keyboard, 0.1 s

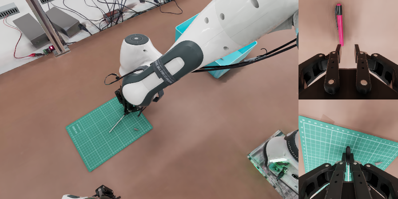R -90 733 338, -16 97 -20, 78 0 -62, 9. L -95 718 -5, 22 96 15, -54 -1 84, 28. Camera 764, 0 88 47, 100 0 0

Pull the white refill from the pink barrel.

R> x9 L> a3 w15 q1 x1
